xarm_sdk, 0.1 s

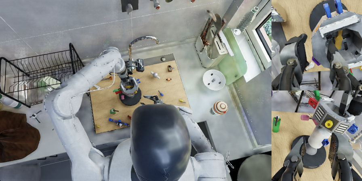R 355 21 184, 40 92 -1, 82 -35 45, 40. L 478 110 215, 3 -26 -96, -99 -13 0, 31. Camera 50 48 1243, 32 1 -95, 1 -100 -1
right.set_servo_cartesian([355.1, 21.4, 183.5, 91.0, -63.4, 155.7])
right.set_gripper_position(285)
left.set_servo_cartesian([478.2, 109.7, 215.5, -180.0, -15.2, -82.7])
left.set_gripper_position(221)

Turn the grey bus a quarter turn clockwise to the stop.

right.set_servo_cartesian([355.2, 21.1, 183.3, 91.1, -63.4, 155.6])
right.set_gripper_position(281)
left.set_servo_cartesian([477.8, 116.6, 238.7, -180.0, -15.2, -82.7])
left.set_gripper_position(216)
